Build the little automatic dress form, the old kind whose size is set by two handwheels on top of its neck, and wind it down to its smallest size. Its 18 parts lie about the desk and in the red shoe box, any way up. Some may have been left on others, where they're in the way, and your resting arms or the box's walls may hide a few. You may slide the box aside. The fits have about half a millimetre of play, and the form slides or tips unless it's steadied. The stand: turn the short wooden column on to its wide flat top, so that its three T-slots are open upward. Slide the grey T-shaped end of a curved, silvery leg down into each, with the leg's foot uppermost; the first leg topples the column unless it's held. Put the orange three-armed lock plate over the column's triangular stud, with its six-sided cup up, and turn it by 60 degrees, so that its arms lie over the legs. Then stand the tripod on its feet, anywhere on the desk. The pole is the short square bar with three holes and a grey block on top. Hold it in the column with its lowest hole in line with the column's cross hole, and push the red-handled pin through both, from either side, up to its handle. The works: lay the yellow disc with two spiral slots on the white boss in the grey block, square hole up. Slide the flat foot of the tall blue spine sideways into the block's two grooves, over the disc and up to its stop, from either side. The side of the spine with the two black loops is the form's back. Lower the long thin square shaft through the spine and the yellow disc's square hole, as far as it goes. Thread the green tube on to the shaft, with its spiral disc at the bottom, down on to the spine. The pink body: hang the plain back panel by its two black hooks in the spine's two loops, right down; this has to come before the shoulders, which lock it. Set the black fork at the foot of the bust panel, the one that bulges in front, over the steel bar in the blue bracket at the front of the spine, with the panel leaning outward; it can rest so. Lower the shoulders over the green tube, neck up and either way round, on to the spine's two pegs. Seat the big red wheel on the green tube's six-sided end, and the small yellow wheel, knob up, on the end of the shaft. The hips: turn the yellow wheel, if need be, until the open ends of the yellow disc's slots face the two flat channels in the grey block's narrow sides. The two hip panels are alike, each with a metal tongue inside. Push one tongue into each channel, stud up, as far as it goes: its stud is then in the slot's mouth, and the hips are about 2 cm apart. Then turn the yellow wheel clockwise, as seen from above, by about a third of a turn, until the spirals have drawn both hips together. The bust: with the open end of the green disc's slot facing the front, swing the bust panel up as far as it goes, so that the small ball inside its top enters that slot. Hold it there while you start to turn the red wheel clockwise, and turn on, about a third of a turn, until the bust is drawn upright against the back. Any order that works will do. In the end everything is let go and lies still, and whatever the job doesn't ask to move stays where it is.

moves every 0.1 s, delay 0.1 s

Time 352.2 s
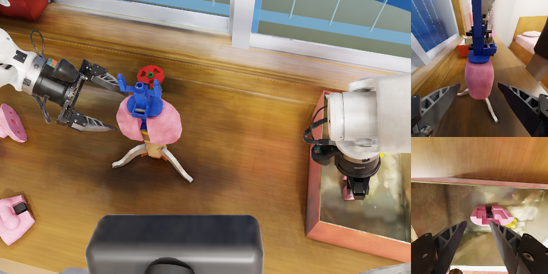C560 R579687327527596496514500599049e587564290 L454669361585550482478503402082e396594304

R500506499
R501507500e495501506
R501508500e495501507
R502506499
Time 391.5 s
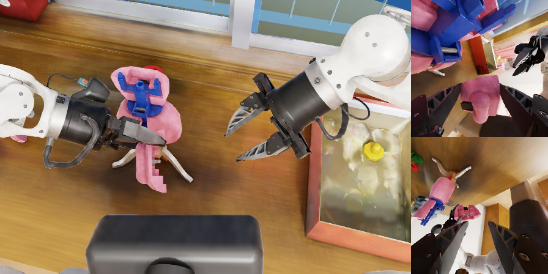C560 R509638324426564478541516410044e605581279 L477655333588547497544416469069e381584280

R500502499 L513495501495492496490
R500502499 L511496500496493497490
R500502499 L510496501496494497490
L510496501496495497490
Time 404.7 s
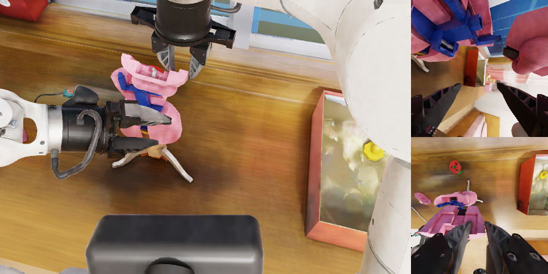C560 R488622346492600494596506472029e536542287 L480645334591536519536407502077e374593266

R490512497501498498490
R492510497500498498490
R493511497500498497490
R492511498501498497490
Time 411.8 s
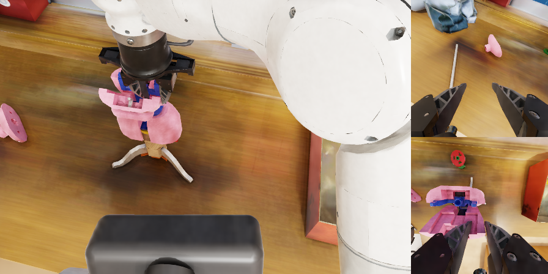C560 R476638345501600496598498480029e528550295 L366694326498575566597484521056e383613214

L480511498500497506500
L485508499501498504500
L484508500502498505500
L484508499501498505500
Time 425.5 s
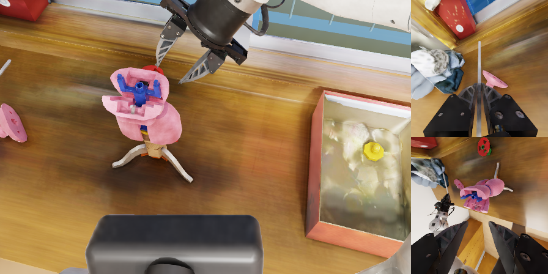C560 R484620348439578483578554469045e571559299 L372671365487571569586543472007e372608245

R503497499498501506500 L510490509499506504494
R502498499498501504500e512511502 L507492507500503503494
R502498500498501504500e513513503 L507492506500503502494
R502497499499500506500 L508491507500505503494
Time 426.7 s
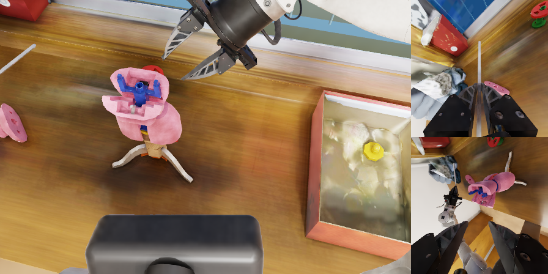C560 R486617347425563481565567465045e582569299 L382660373490571570570555454007e372606252

L510490508499506504494
Re504508502 L509490507499505504494
Re505509502 L508490506500505504494
L509490507500505504494
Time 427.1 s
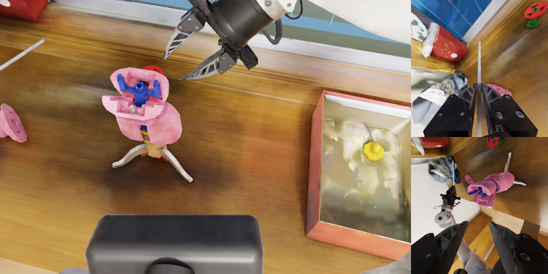C560 R487617347425563481565567465045e583570299 L385657376491571570562559448007e372605255

L511489507500506504494
L511489507499506504494
L511489507499506504494
L507491506500504503494
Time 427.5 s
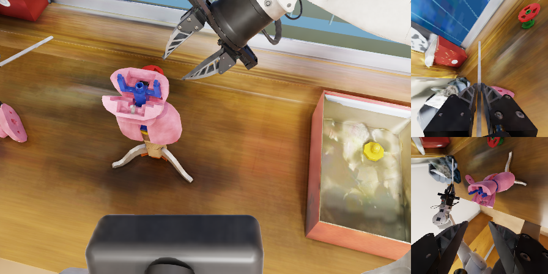C560 R487617347425563481565567465045e583571299 L389653378492571570554562443007e372604258

Re503507502 L507492505500504503494
Re503507502 L509491506500506504494
L511488507500507505494
L509489506499506505494
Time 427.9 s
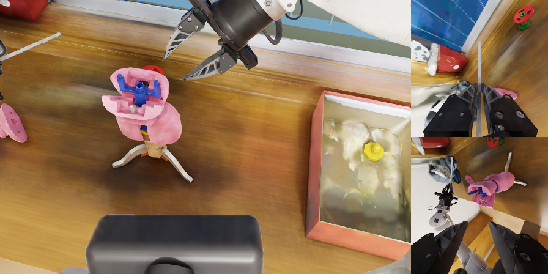C560 R487617347425563481565567465045e584572300 L392650380493571570546565439007e372603261

L510488506500506504494
L507492504500504503494
L507492504500504503494
L510491505500505504494
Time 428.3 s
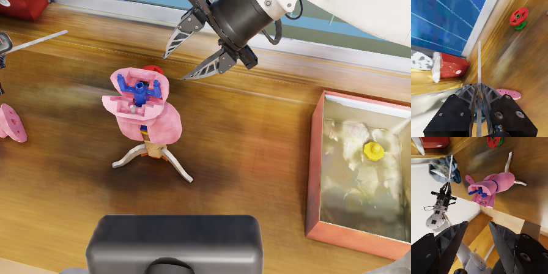C560 R487617347425563481565567465045e584573300 L395646382494571570537567436007e373602263

Re503506502 L511489506500506505494
Re503507502 L511489505499507505494
L510489505499506504494
L510489505500506504494
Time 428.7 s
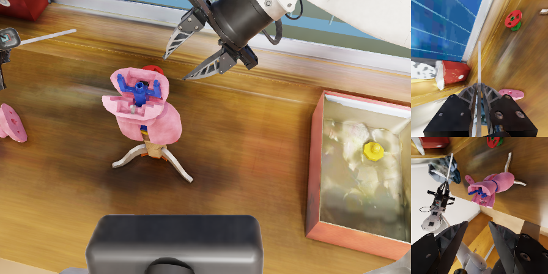C560 R487617347425563481565567465045e585574300 L400642384495571570527568432007e373600266

L510489504500507505494
L511489504500507505494
L511489504500506505494
L510490504500505505494
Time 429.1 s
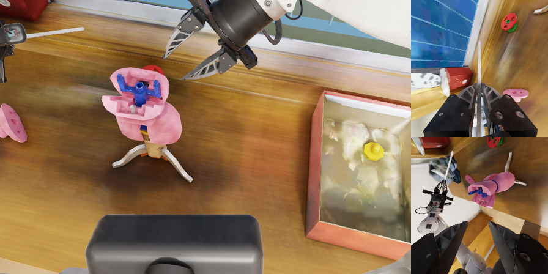C560 R487617347425563481565567465045e585574300 L404638385496571570515570430007e374599268

L510489504500506505494
L511489503499507505494
L510489503500507505494
L511489503500507505494
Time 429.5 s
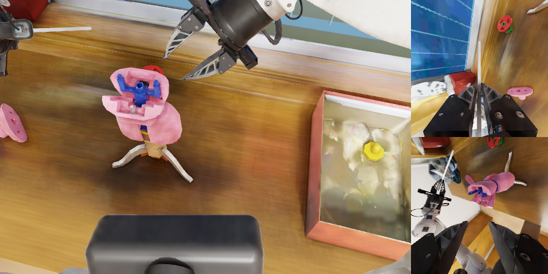C560 R487617347425563481565567465045e585574300 L408634386497571570504570429007e375597271

Re502506501 L509491502500505504494
Re502506501 L509490502500505505494
L511490501500506505494
L513490502500507505494
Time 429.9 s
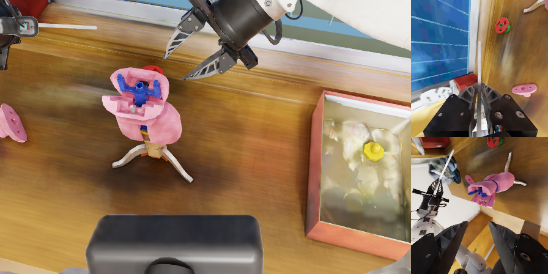C560 R487617347425563481565567465045e585576300 L412631387498571570493570429007e375595273

L512490501500507506494
L509491501500506505494
L509492500500506504494
L511491500500506505494
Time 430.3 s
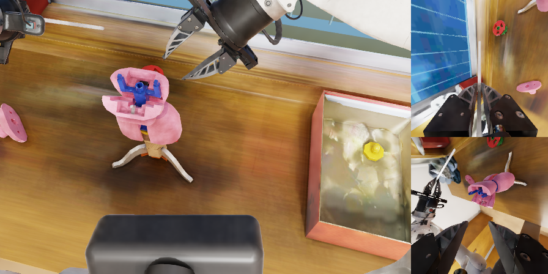C560 R487617347425563481565567465045e585576300 L416627387500571571481569430007e376593274

L512490500500507506494
L513489500500508506494
L509492500500505504494
L509492500500505504494
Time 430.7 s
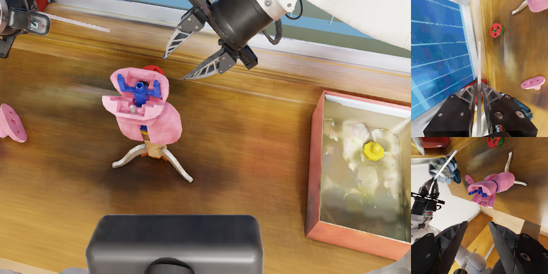C560 R487617347425563481565567465045e585576300 L420624387501571571469567433007e377591276

L511491499500507505494
L512489499500507506494
L512490499500507506494
L509492499500505504494
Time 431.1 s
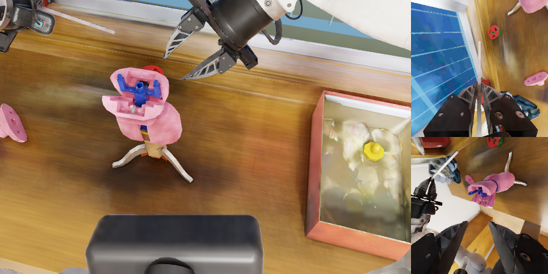C560 R487617347425563481565567465045e585576301 L424620387502571570458565436007e378589277

Re502505501 L508493498500505504494
Re502505501 L511491498500507506494
L513490497500507506494
L512490497501507506494
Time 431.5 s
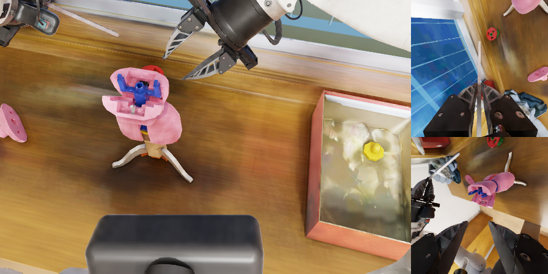C560 R487617347425563481565567465045e586577301 L428617386503571570449561440007e379587279

L509493498501505504494
L509493498500505504494
L511492497500507506494
L512490496501507506494
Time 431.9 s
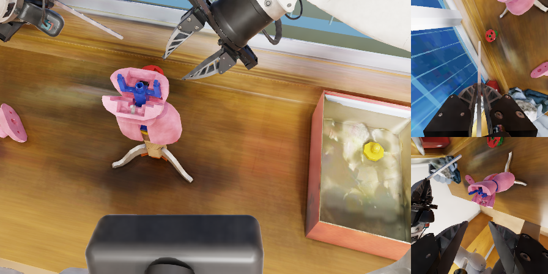C560 R487617347425563481565567465045e586577301 L432615385504571570439558445007e380586280

L512491496500507506494
L509493497500505504494
L508493497501505504494
L509493495501506506494
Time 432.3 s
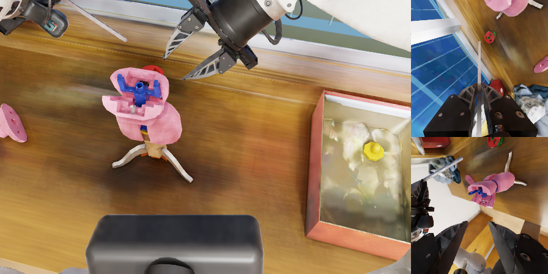C560 R487617347425563481565567465045e586577301 L436612384505571570431553451007e381584281

L512491495501507506494
L513491495500508506494
L508493496500505504494
L508493496501505504494
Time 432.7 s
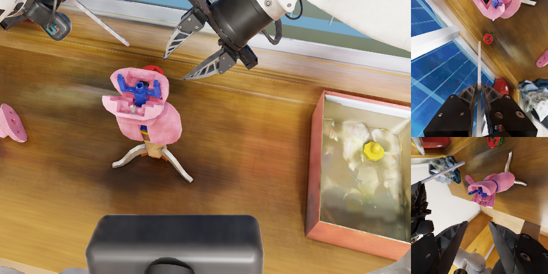C560 R487617347425563481565567465045e586577301 L441609382507571570422548459007e382582281

L510493494501506506494
L512492494501507506494
L512492494500507506494
L509494495500505504494e504490499
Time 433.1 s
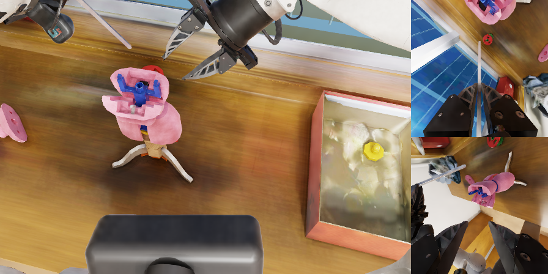C560 R487617347425563481565567465045e586577301 L444606379508571570416542467007e382580281

L509493495501505504494e503490498
L509493494501506506494
L512493493501507506494
L511493492501507506494
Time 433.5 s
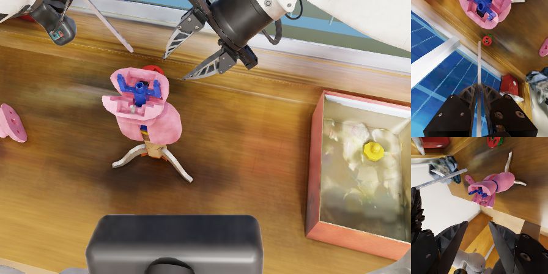C560 R487617347425563481565567465045e586577301 L448604377509571570411537474007e384577281

L509494494501505505494
L509494494501505505494
L510494492500506505494
L511493491501507505494
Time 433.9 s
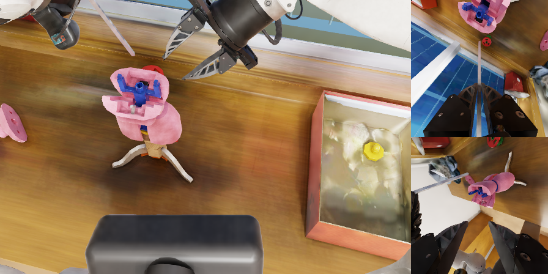C560 R487617347425563481565567465045e586577301 L452602374510571570406530482007e385575281

L511493492501507506494
L509494493501506505494e504489497
Re502505501 L509494492501505505494e504489495
Re502505501 L509495491501505505494
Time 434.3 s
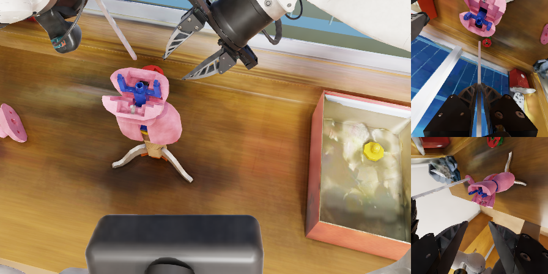C560 R487617347425563481565567465045e586577301 L456599371511570570403524491007e386572281

L510495490501506505494
L510494490501506505494
L510494490501506505494
L506497494501504504494
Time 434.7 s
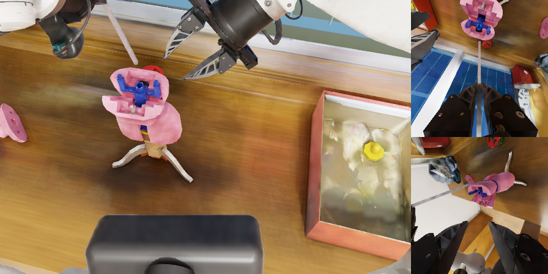C560 R487617347425563481565567465045e586578301 L460597367512570570401517500007e386570280

L505497494501503503494
L506497492500504504494
L507496492500504504494e503491495
L506497493501504503494e503491494
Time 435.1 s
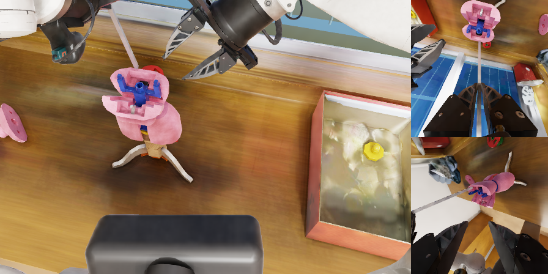C560 R487617347425563481565567465045e586578301 L463596364513571570401512506007e387569279

L506498494501504503494
L505498494501503503494
L505498494501502503494
L504498495500502503494
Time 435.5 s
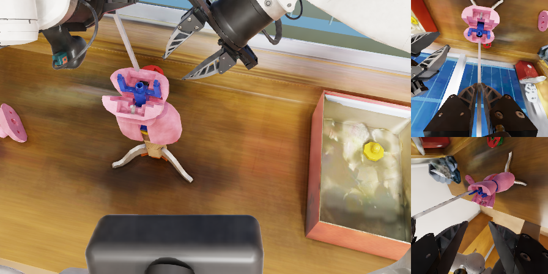C560 R487617347425563481565567465045e586578301 L465595362513570570401509510007e388567278

L504498496500503502494
L503497497
L502499497501501501494
L502501497501501502494
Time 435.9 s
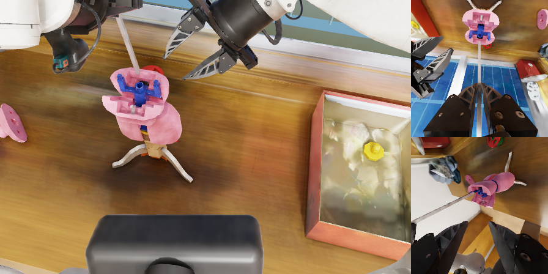C560 R487617347425563481565567465045e586578301 L466595360514570570401506513007e388566278

L502501497500502502494
L502501497
L502501497501501501494e501495496
L503501497e501495495
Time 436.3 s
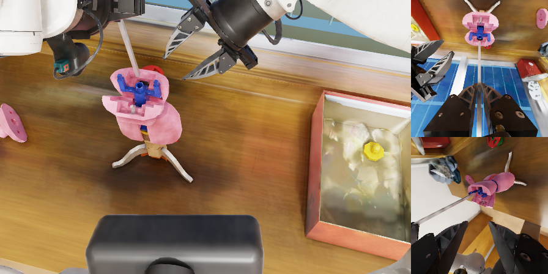C560 R487617347425563481565567465045e586578301 L467596359514570570401504515007e388566278

L502502497500501502494
L502502497500502502494
L502502497
L503502498500502501494
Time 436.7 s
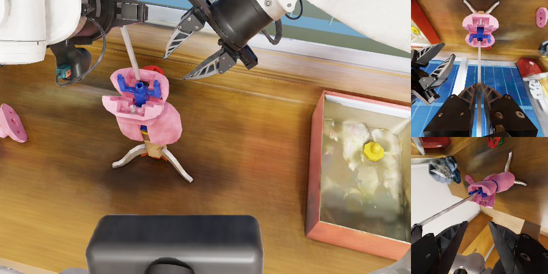C560 R487617347425563481565567465045e586578301 L468597358514570570402502517007e389565277

L502501498
hold
hold
hold
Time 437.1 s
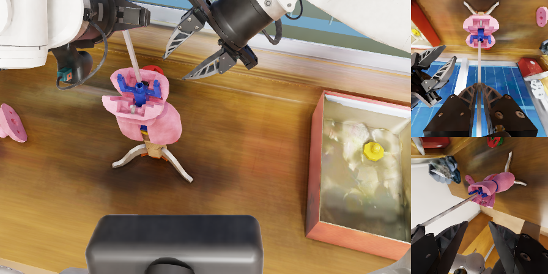C560 R487617347425563481565567465045e586578301 L468597357515570569402502519007e388565277

hold
L499500500
L499501500501501501494
L499502500501503502494
L500504500501505501494
L500505500
L500506499
